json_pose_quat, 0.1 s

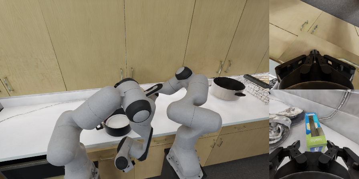R 671 -99 55, 60 56 -57, 70 -71 4, 85. L 189 40 -90, 65 -10 -75, -24 91 -34, 1. Camera -451 86 889, 83 -16 -53, -19 -98 0
{"right": {"position": [0.671, -0.099, 0.055], "rotation": [0.161, -0.817, -0.345, -0.433], "gripper": 0.085}, "left": {"position": [0.189, 0.040, -0.090], "rotation": [0.333, -0.174, 0.919, -0.120], "gripper": 0.001}}

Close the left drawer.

{"right": {"position": [0.671, -0.099, 0.054], "rotation": [0.161, -0.818, -0.345, -0.432]}, "left": {"position": [0.228, 0.045, -0.099], "rotation": [0.372, -0.159, 0.908, -0.112], "gripper": 0.000}}
